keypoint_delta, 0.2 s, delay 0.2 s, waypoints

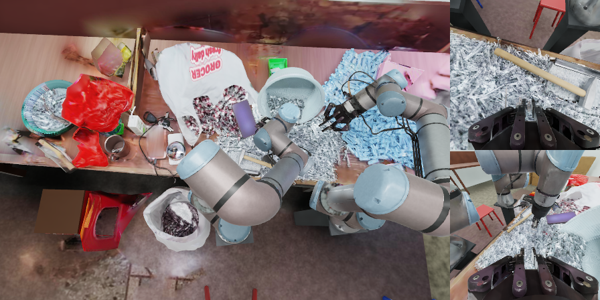R 410 1044 390, -58 76 -28, -44 0 90, 20. L 204 1182 340, -8 99 -13, -99 -10 -13, 15. Camera 1208, 0 96 27, 100 0 0

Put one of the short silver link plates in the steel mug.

R499500500499500504502500496 L498502499498499500507500502
